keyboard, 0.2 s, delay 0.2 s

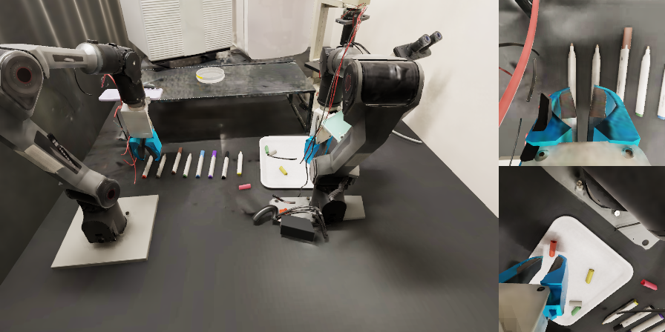R 187 527 682, -1 100 8, -85 4 -53, 26. L -298 519 696, -3 98 20, 100 2 5, 28. Camera 569, -1 62 78, 100 1 0

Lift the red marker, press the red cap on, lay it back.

L> f1 x1
